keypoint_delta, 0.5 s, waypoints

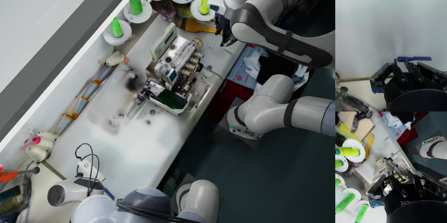R 218 740 463, 0 100 0, 35 0 -94, 52. L -369 1063 -138, 2 100 0, 77 -1 -64, 32. Camera 1098, 0 98 21, 100 0 0

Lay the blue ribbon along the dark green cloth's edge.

R500500500501500495498500504 L496528498501501497495500503
